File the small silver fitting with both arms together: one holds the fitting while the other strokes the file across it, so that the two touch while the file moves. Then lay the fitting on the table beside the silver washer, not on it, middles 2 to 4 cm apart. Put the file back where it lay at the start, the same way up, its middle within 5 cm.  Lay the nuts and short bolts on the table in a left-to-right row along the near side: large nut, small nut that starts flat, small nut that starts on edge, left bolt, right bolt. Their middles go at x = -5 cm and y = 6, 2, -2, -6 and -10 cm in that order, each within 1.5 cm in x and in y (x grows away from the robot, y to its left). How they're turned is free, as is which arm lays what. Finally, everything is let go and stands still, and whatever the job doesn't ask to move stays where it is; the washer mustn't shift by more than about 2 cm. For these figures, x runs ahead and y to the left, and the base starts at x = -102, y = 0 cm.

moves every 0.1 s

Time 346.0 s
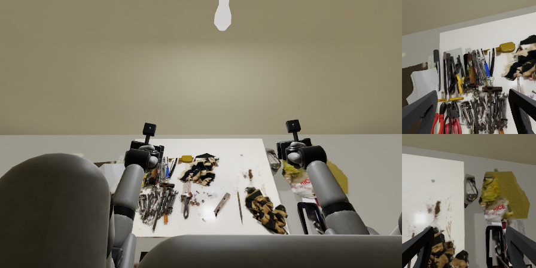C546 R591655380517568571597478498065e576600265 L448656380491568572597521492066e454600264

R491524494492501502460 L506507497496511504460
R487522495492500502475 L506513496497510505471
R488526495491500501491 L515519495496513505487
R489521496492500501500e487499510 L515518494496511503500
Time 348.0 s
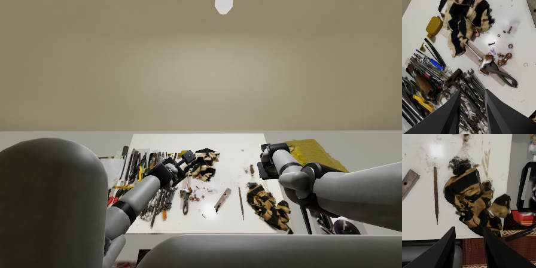C546 R573690371509596525599490504029e558586298 L477683370518585550560531426026e449597273

R492517501496500501500 L505516497498506503500
R493514499496500501500 L504512498499505503500
R490520496495499502500 L507521495497508503500
R492517498495500501500 L507518495497507502500
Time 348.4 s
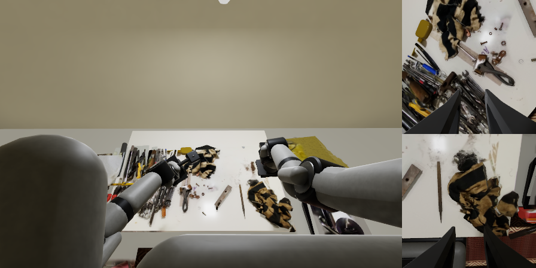C546 R571692367507598520600492504029e558588297 L481684366519587546552531420026e447599271

R490523494494500502500 L510522494497509503500
R493518499494500501500 L504517496498506503500
R495514500496500500500e495520505 L504515497498504502500
R492521497496500501500 L507522495497508504500
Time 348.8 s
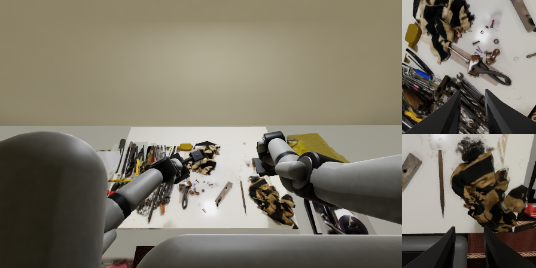C546 R567686368506599513600493506029e556583301 L483678366520588542545530416026e444594274

R491518498495500502500 L507518495497507503500
R491523494494500502500 L510523494497509503500
R495517501495500501500 L505517496498506503500
R494515500495500501500 L503514498499505502500
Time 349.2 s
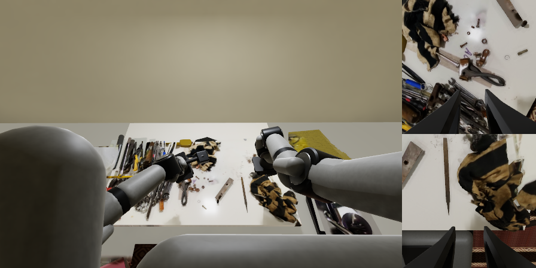C546 R562683365504600505600496505029e552581301 L485674364521590537535529411026e440591276

R492520497495500501500 L506522495497508503500
R493517500495500501500 L504519496497506503500
R490525494495500502500 L509524494497509504500
R495520498494500501500 L505517498498506503500
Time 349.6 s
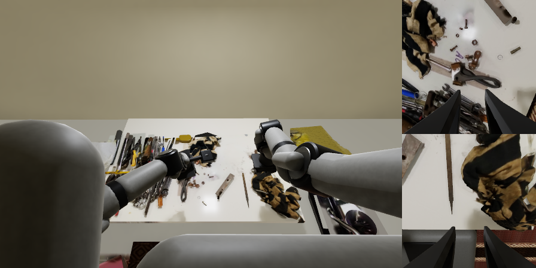C547 R561683360502600499600498503029e552582299 L489674359521593531524526407026e438590275

R494515500494500500500 L504514499499505502500
R492519498496499501500 L506521496498508503500
R492518501495500501500 L505519496498507503500
R491524493495500501500 L509526493497509503500
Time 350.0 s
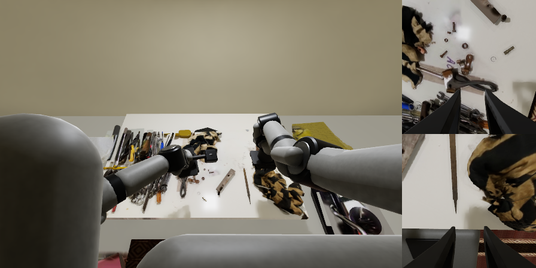C546 R561674358500600493600500503029e553576301 L494665357521594527515524404026e439583277

R494519496495500501500 L505517497498506503500
R495512502495500500500 L503510499499503501500
R498508504496500499500 L500508501500502501500
R495521507500499500500 L504519496497506503500
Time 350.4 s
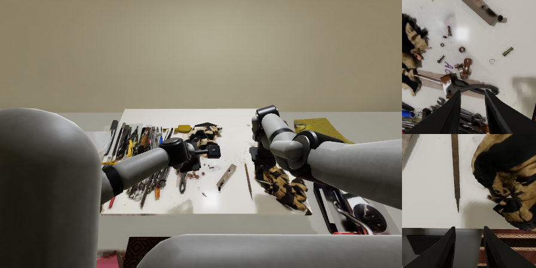C546 R557669363500599487600500501029e550575307 L494660362521595524507523403026e435580286

R492534510504499501500 L508530491495510504500
R491539509506500500500 L511530491496511504500
R493537506506500500500 L511532494497512504500
R494533507508500500500 L515533494496514505500
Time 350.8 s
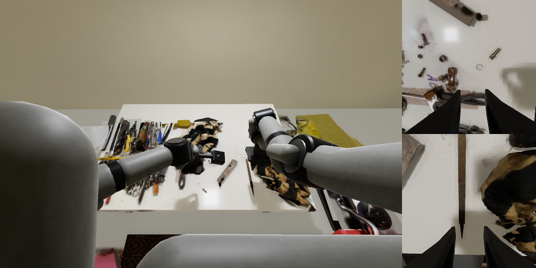C545 R554671365500600496600500504029e549576303 L497661356518597516492517402026e437576286

R498521504506500500500 L512525493496510504500
R497509500507501501500 L513519494497510503500
R497503499509501501500 L511519496497511503500
R495505491509501501500e485552457 L508520495497510503500
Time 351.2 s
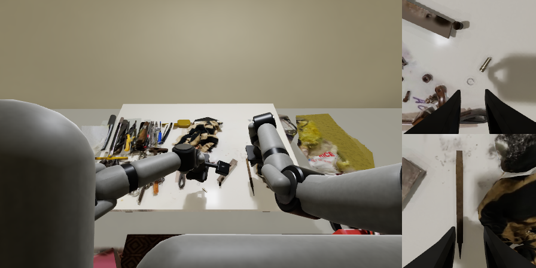C545 R555671370501600509600499503029e546586296 L500669354515598509479513403026e442578288

R496515481502502502500 L507513495498507502500
R500512485502502501500 L506510497498507502500
R501502496506501500500 L505511496497508503500
R500501496507500500500 L504510496497508503500
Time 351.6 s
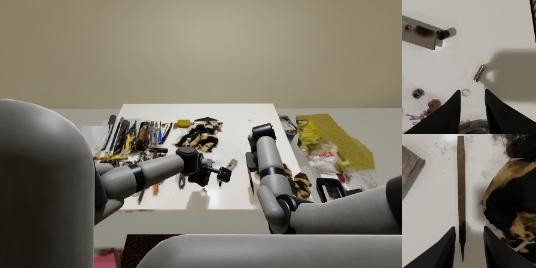C545 R554674366499599517600500501029e543597285 L502675352513599504468508405026e446579290

R499506492505500500500 L505507498498507502500
R501506492504500500500 L504506499499506502500
R502503496 L502505499499504502500
R502502499506501499500 L503505498497507503500
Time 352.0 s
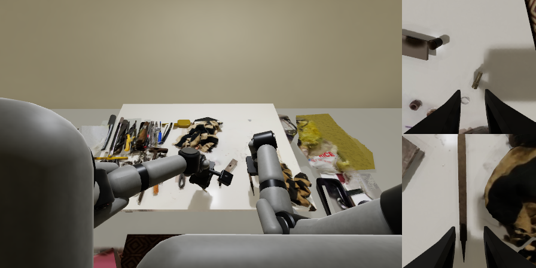C545 R554675364499597522600501500029e542601279 L503677351510599501462505408026e449579291

R501501499510501500500 L502506498496511504500
R500504494509501500500 L503505499497511504500
R498506494504500500500 L503502500499506502500
R499503498 L502500500
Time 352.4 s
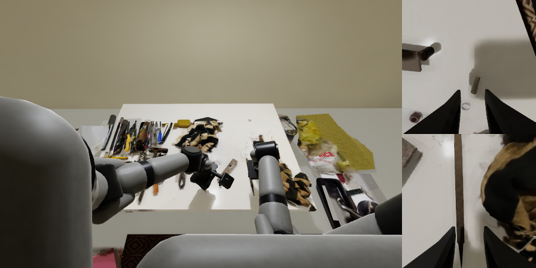C545 R555676362500595530600500499029e540605272 L503678351507600497452501412026e452579293

R499499502
R499498503
R500499503
R500499503
R500499502
hold
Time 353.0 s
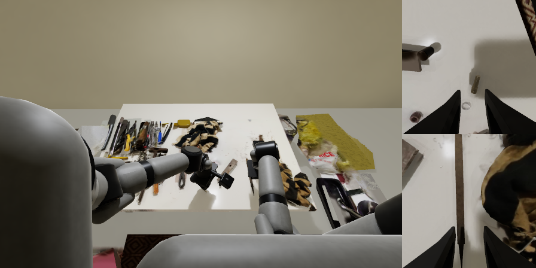C545 R554676362500595531600500499029e540605272 L503678351507600497452500412026e452579293

hold
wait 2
R496506495501500500494 L497504501
R493512491501500500494 L494508502
R494512490 L495508502
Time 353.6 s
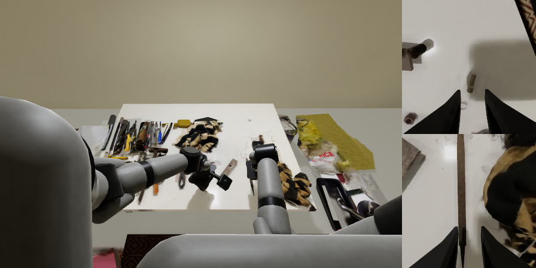C545 R554677361501594533600499500023e539605270 L501680350505600496451499413026e453579293

R495513492 L500506503
R496512495 L504507502
R496512496 L504508501
R497512494500500501500 L502508500
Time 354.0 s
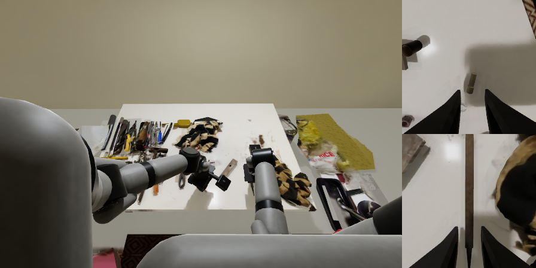C545 R551680361500594534600500501023e538605270 L501682351505600496451499413026e454579293

R499509494 L503505501
R500509495 L503505502
R501509497 L504505502
R500508497 L504504501
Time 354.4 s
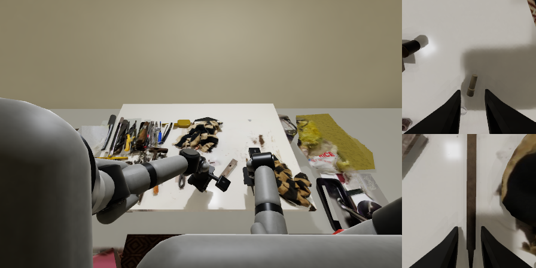C545 R551683360499594534600500501023e538606269 L501683351505600496451499413026e455580293

R500505498 L504504501
R500505499 L503505502
R501506498 L503505502
R501505499 L503505501
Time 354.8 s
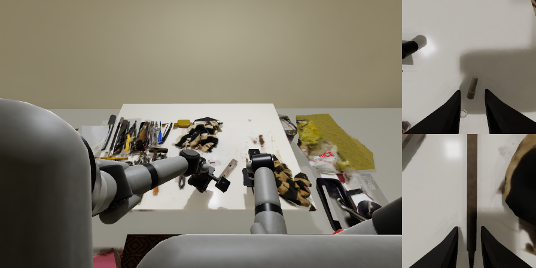C545 R551684359499594534600500501023e538606269 L500685351505600496451499413026e456580294

R500503500 L504503501
R500502500 L504502501
L503501501
L503502501
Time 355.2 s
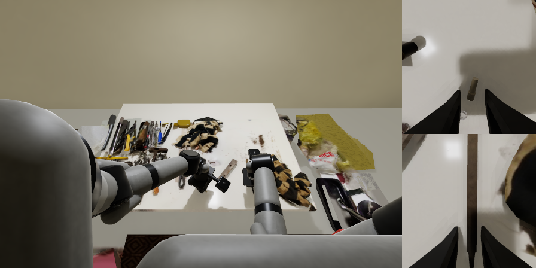C545 R551684359499594534600500501023e538605269 L501685351505600496451499413026e456581293

R500502499 L503502501
L502501501
L502501500
L503501500
L502502500
R500502499 L503502500
R501503499 L504501499
R500503499500500500476 L504501499500500499474
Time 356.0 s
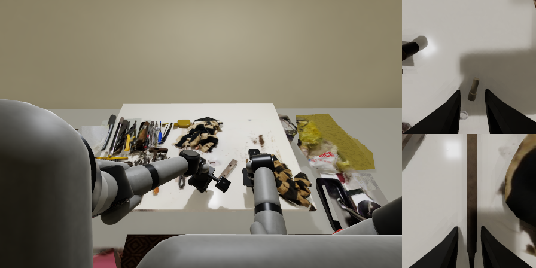C545 R551685360500594534600500500017e538605269 L501685351505600496451499413020e456581293

R500503499500500500476 L504502499500500500474
R498502500500499500489 L502500500500499500486
R497502499500499500491 L501501498500500500492
R497502499500499500491 L498501498500499500492
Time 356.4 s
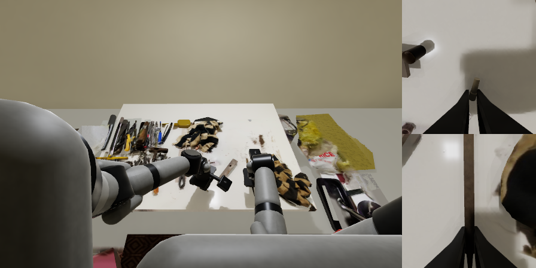C545 R552685360500594534600500500009e538605270 L502684352506600497451500413008e456581293

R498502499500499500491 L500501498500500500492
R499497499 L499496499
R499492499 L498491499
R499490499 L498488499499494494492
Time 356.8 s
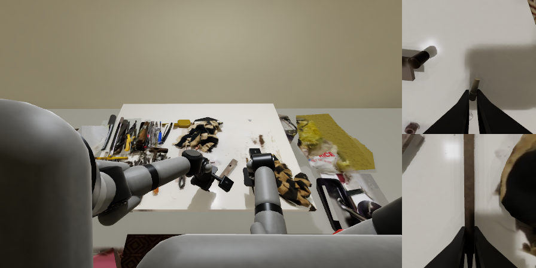C545 R551683360500594534600500500009e538606269 L504682351508600497451502413008e454581293

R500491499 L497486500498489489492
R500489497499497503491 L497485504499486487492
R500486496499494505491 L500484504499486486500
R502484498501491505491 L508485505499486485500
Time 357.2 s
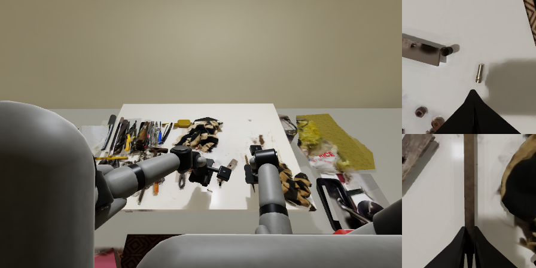C545 R550678360493594534600506505009e541607267 L506675353527596499468509406000e448580290

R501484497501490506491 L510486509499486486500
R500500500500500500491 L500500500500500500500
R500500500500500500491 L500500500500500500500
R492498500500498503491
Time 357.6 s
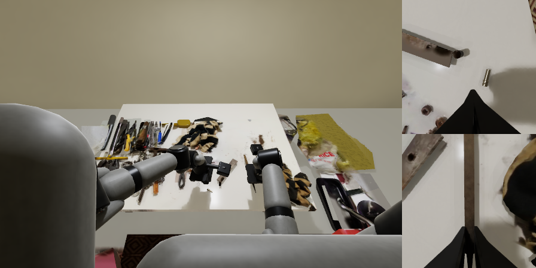C545 R550676359488593534599509510009e544608266 L507674354533594502474511404000e446581289

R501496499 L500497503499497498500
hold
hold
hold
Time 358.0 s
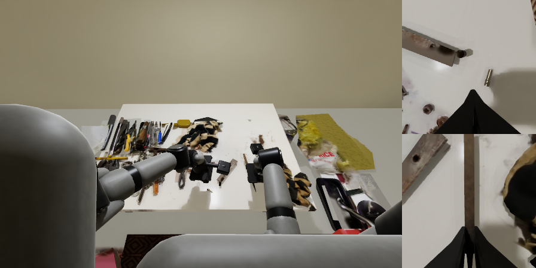C545 R550676359487593535599510511009e545608265 L507673355534594502475511404000e446581288

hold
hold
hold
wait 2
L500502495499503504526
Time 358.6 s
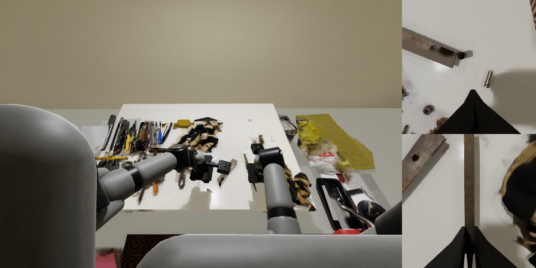C545 R550675359487593534599510510009e545608265 L507673354534594501476510403003e446581289

L500504490498504508526
L499504489499505510520
L500503493500505507500
L501503497499505507500
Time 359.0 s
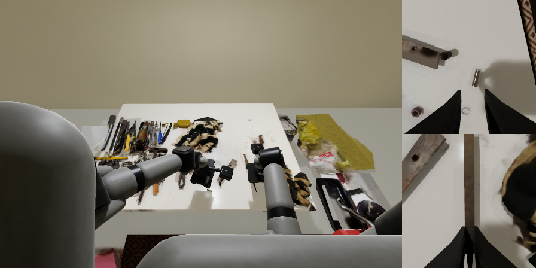C545 R550675359487593534599510510009e545608265 L507675351524597498470505405025e447580290

L499506499499505509500
L500507499499505509500
L499508499498505509500
L499505500499503506500
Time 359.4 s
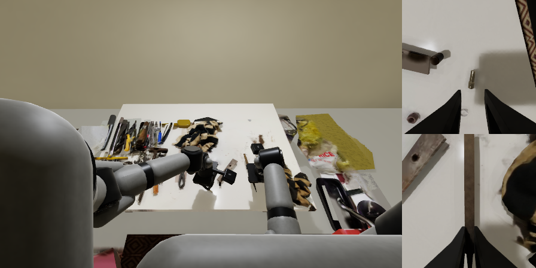C545 R550675359487593534599510510009e545608265 L507677350514599495465500406025e451580292

hold
hold
hold
L498501501
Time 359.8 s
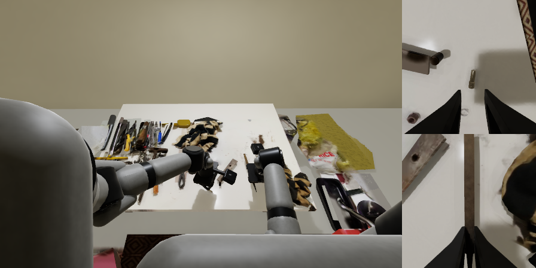C545 R550675359487593534599510510009e545608265 L507677350512599495465500406025e452580292

hold
hold
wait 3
L500506500
L500511500
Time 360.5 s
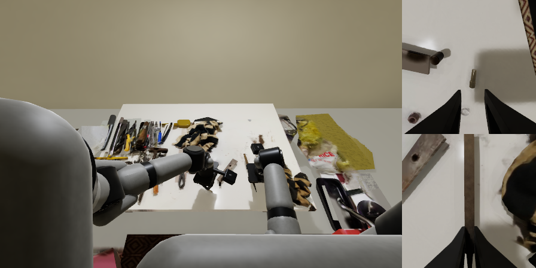C545 R550675359487593534599510510009e545608265 L506678350511599495464499407025e453580293

L501509500
L502509499
L502509501
L501511501
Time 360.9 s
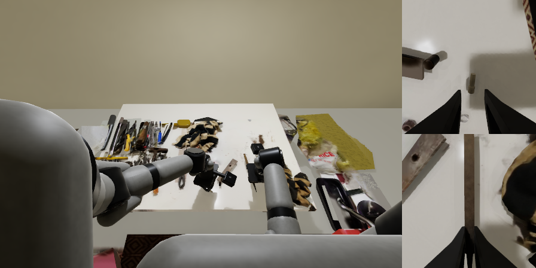C545 R550675359487593534599510510009e545608265 L506681350510599494463498407025e455581293

L501509501
L501507501
L502506501
L501506501
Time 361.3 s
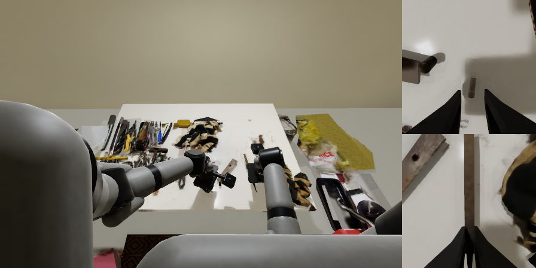C545 R550675359487593534599510510009e545608265 L506683350510599494463498407025e456582293

L501506501
L501505501
L501505501
L501504501
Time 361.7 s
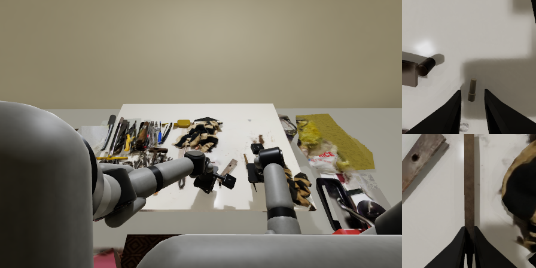C545 R550675359487593534599510510009e545608265 L506684350510599494463498407025e457582293

L501503501
L501502501
L501502501
L501502501
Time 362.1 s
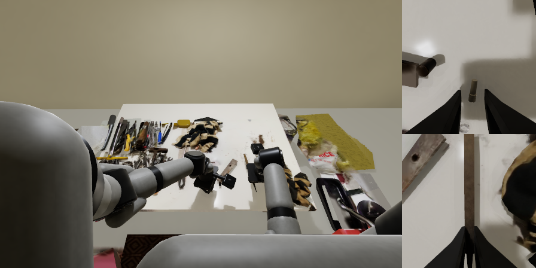C545 R550675359487593534599510510009e545608265 L506684350511599495463499407025e457583293

L500502500
hold
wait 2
L500502500
L500503500
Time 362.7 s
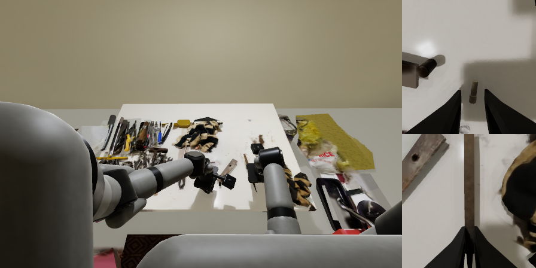C545 R550675359487593534599510510009e545608265 L507685350512599495464500407025e458583293

L500503500
L500503499
L500503499
L499503499
L499503499
L499503499
L499503499
L499503499
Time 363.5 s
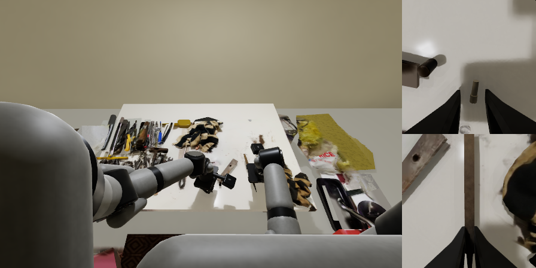C545 R550675359487593534599510510009e545608265 L507685350512599495463500407026e458583293

L499503499500500500474
L499503499500500500474
L499500499501500500486e502502500
L499501497500500501493
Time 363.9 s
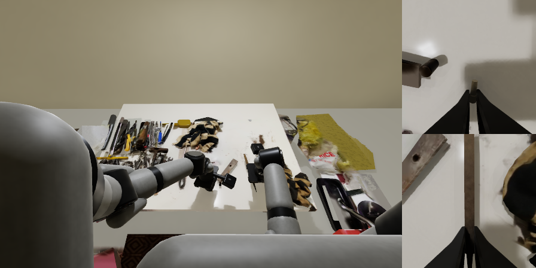C545 R550675359487593534599510510009e545608265 L507685350512599495463500407007e458583293

L499500498500499500493e502501500
L498500500500499500493
Le503502501
L498501498e503502500
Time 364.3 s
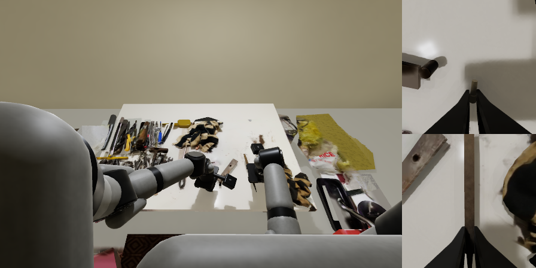C545 R550675359487593534599510510009e545608265 L507685350512599496463501407007e457583292

L498501498
Le504502501
Le505502501
Le505502501
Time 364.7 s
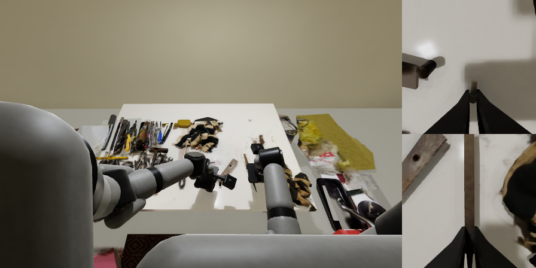C545 R550675359487593534599510510009e545608265 L507685350512599495464500407007e457583292

Le505503501
Le505503500
L499496500
L499491501
R500500500 L501491500499500499493
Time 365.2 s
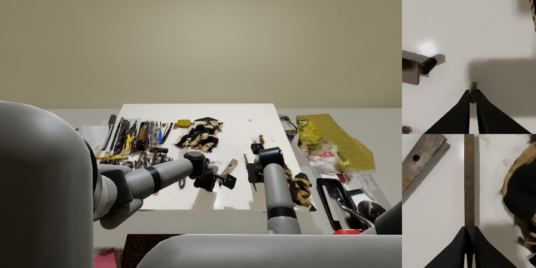C545 R550675359487593534599510510009e545608265 L507683350512599496464501407007e455582292

R499498500 L501491501499499498493
R499496500500497502491 L502488502500494493493
R499494500501494504491 L503483503500489488493
R500492499501493505491 L504482509501487485493
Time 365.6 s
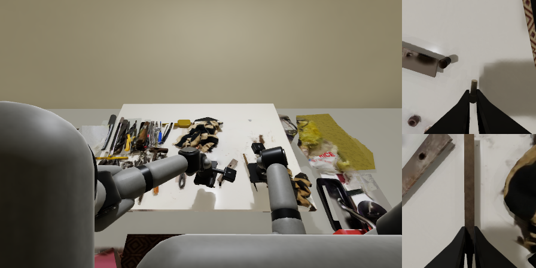C545 R550674359482592534598513515009e548609264 L509677351525597498474505404007e450582290

R498489500501492505491 L505485509501488486493
R495489499501492505491 L511487510501488485493
R495489498501492506491 L516488512501488485493
R493492496501492506491 L516491515501488485493
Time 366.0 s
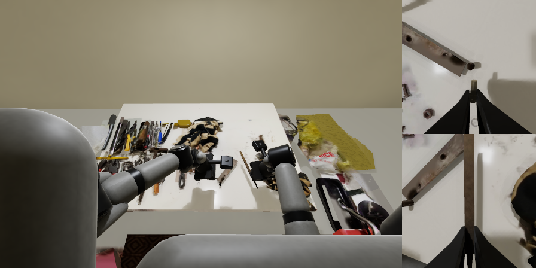C545 R549669358471590533594521525009e555609263 L512671356543590505493509401007e447584287

R493493496501492506491 L518493515500489484493
R492495496501491506491 L520494515501489484493
R493497496501491506491 L522495514501489484493
R496498499501494503491 L516498507500493490493
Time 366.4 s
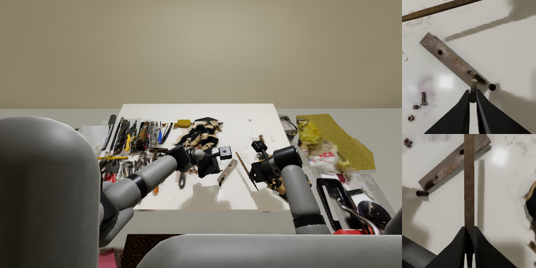C545 R547668356461587530590528535009e561609261 L517669362558580514510510401007e450589285

R495498499501495503491 L513500507500493490493
R493497499501494505491 L514498510501491488493
R494498499501494504491 L512499508501493490493
R497499500501495503491 L512500504500494490494
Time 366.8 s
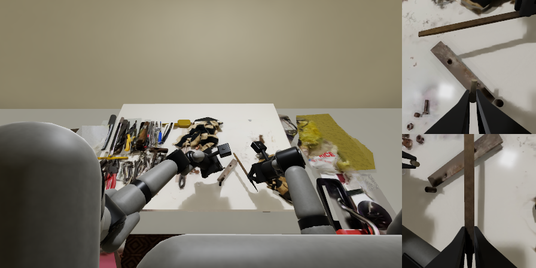C545 R545667355455585527586532541009e564609260 L520669365566573521521509403007e452592283

R496499500501494504491 L511498507501492490494
R496500500501494505491 L509498507501492490494
R498501500501497502491 L509499502500496493494
R497501499501496503491 L507499504500493491494
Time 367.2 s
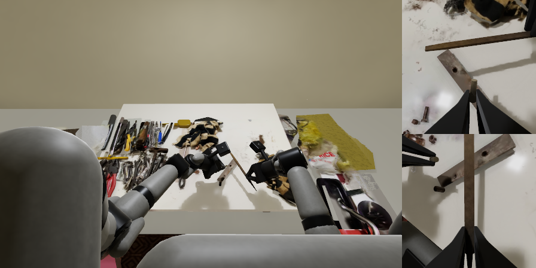C545 R543667354449582525581536547009e566609260 L522668367571565527530507405007e455595281

R497501499501493505491 L508498507501490487494
R498501499500494504491 L507500503501492490494
R502501500500495503491 L508502499500492490494
R499499501501494505491 L507498504501490486494
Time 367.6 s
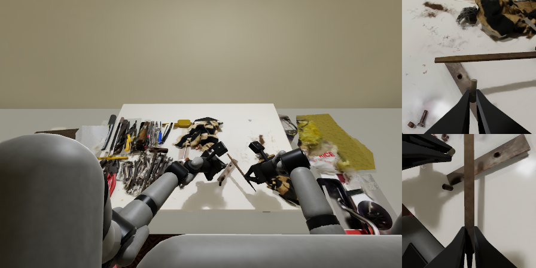C545 R541667354442579521574540553009e568608261 L524668369576554537542502409007e457598278

R501500501501496504491 L506497503501493490494
R502501501 L504501499500497496494
L502500501
L502498502
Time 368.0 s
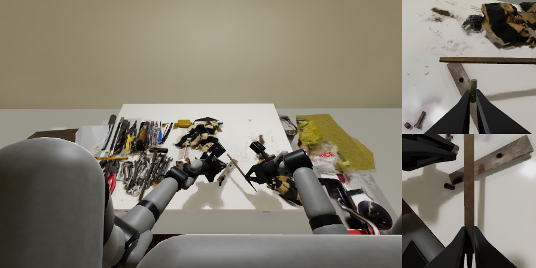C545 R542667354440578520572542555009e570608261 L524669369577550540546500411007e459600276

L504498501
L504498501
L503499501
hold
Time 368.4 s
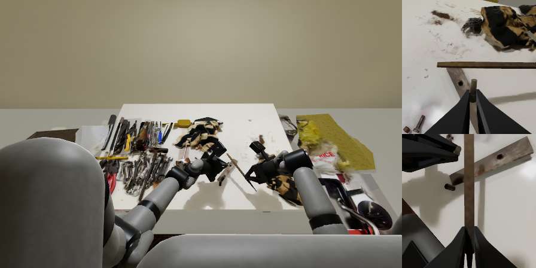C545 R542667354440577520572542555009e570608261 L525668369577549540546500411007e459600277

hold
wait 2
R497501495
R494501490
R494505488
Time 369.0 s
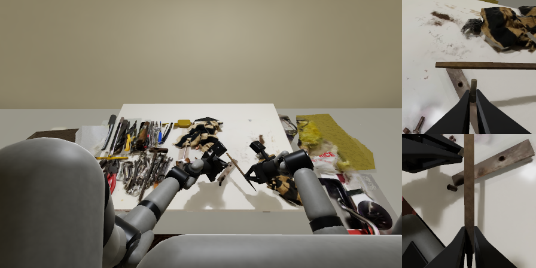C545 R541666353439577521572541556009e569608260 L525668369577549540546500411007e459600276

R498511488
R496510497
R492506506499499498491
R487500517
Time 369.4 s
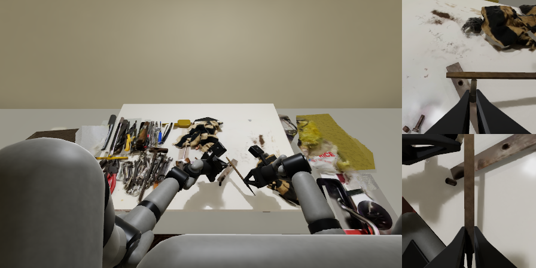C545 R540669352440578519572542555009e569608260 L525668369577549541547500412007e459600276

R482494523499499498491
R485494521
R489495517499499498491
R499501503498499497491
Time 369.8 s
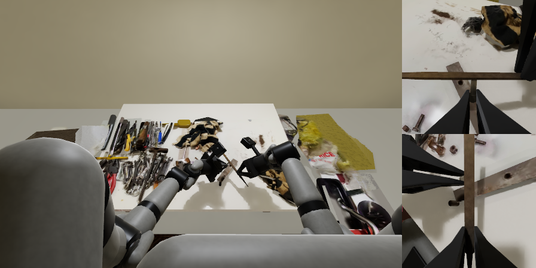C545 R535667359440578517571542556009e567606268 L525668369577549541547499412007e459600276

R505503493498500497491
R510505483
R515509475498499498491
R513511475497499498491
